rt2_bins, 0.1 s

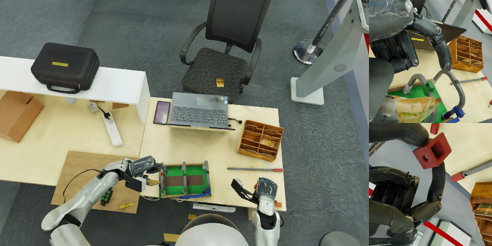R 357 -301 135, 21 -8 -98, 93 -29 22, 20, tips 28 112 124, 18 140 134, 2 107 74, -19 110 78, -39 109 74. L 333 136 313, -40 -75 -53, -79 57 -20, 36, tips 55 -109 117, 59 -152 129, 28 -105 68, 7 -114 72, -12 -119 68. Camera 74 43 1320, 46 1 -89, 5 -100 1

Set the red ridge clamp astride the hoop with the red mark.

0 127 139 133 125 125 137 255 128 128 128 128 128 128 128 128 128 128 128 128 128 128 128 128 117 126 124 131 125 148 128 128 128 128 128 128 128 128 128 128 128 128 128 128 128
